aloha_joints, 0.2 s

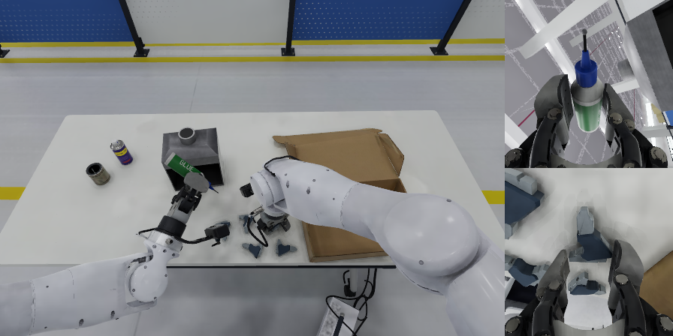R joints -5 -95 -35 -42 27 16 58, 475 -20 14, 0 0 -100, 49 -87 0, 46. L joints 26 -40 20 -95 155 19 -60, 516 175 211, 92 -35 15, 32 48 -82, 34. Camera 145 25 774, 58 2 -81, 1 -100 -2
[0.447, -0.706, 0.342, -1.657, 2.697, 0.325, -1.048, 0.29, -0.083, -1.661, -0.620, -0.737, 0.467, 0.273, 1.020, 0.39]

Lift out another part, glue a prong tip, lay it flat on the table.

[0.447, -0.706, 0.342, -1.655, 2.696, 0.325, -1.048, 0.00, -0.083, -1.661, -0.623, -0.735, 0.468, 0.273, 1.022, 0.07]
